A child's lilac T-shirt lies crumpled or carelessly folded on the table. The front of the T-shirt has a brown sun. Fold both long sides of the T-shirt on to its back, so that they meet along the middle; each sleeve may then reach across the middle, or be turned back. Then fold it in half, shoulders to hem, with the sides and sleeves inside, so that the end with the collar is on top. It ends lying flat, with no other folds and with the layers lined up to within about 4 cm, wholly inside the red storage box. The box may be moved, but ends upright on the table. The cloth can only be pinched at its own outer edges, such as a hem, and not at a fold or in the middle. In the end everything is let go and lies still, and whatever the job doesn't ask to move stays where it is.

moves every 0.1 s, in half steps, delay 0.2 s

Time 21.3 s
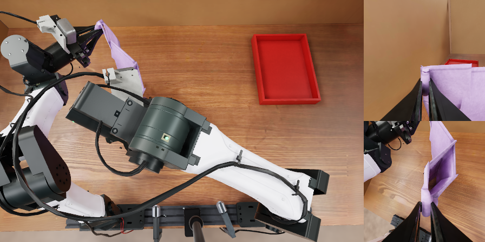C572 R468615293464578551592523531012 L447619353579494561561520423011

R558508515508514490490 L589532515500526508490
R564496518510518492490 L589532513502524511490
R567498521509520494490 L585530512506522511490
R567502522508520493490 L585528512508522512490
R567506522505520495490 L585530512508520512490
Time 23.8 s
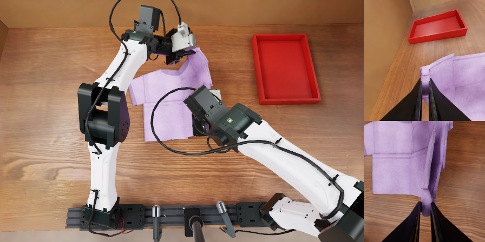C572 R520666304492592537599505509012 L513667368581554522508526404011

R550554507496492501490 L545578512510484547490
R549552509498492502490 L542578513512484550490
R545550508500492502490 L538572512516482550490
R542550505500492500490 L535570509518482551490
R538546504500492500490 L527566510521482547490
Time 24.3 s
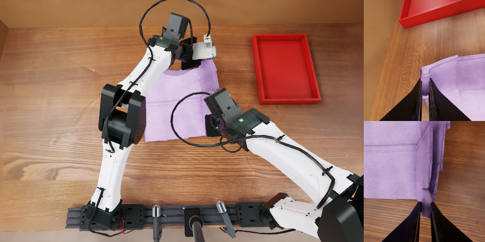C572 R529678306491593536599506511012 L522679370563571531506535407011

R536546504500494500490 L522560511525482546490
R532546503 L518556512530480543490
R531546500498496500490 L514554509532480544490
R521532496496496499518 L502552498520486533517
R511518494496496499518 L488554487505490526517
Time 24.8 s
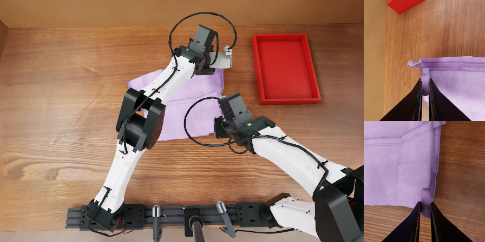C572 R537688308489592539599506514012 L531686373538576553504555417011

R505508497498498502513 L484548486498496518513
R504506499 L486540489497498512500
R505506497 L491540486496500509500
R506504499 L493540484494500509500
R509472494 L491500474494500507500
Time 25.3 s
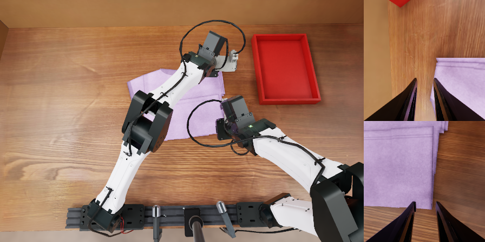C572 R538690307489592538599506515028 L530689373530576558503559420027

R510440490 L486458468495500505500
R521418515497500503500 L472430457489500506500
R525404554504502511500 L465402452487498503500
R536420569502502511500 L459398454485496501500
R540440564496500511500 L457400454485494501500
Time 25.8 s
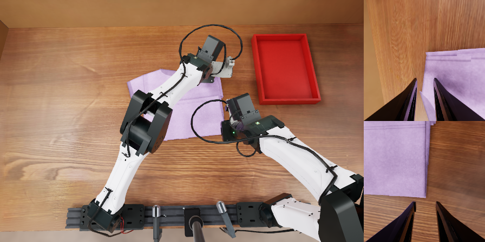C572 R542685304491595530599506513028 L525692366522584549499551414027

R542456562492498510500 L450416455482492500500
R542462562492496510500 L446430456480490500500
R542460562492496510500 L444440455478488499500
R542458564492496510500 L448440456478488499500
R543458565494496511500 L450438455480488498500
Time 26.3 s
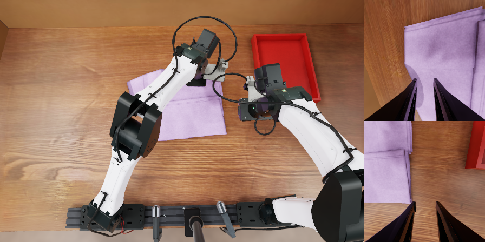C572 R554676316488597523599511506028 L513686354511594532496532405027

R543458565494496511500 L454436457482488496500
R527468547498496508500 L476434478493490492500
R523470544498496508500 L476444478493490492500
R523472538496498507500 L477456473491490494500
R527472545496500507500 L472460469489490496500
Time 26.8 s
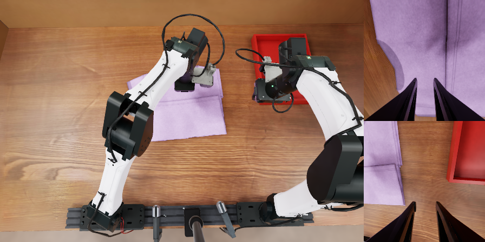C572 R564670325483598514598517504028 L502684344502599514500514401027

R518478532 L482458480493490494500
R506484522 L485460483495492493500
R497486514 L489462483495492493500
R498488510 L488464481495492493500
R498488510 L487464483497492493500
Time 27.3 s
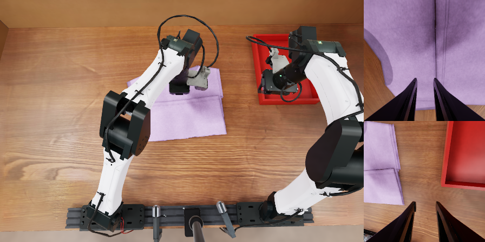C572 R568668330480597511598519503028 L497685339498600505502505400027

R498490510 L489464483497492493500
R498492508 L491462484497492493500
R499496504 L491462484497492493500
L491462486497492493500
L494462489500494492500
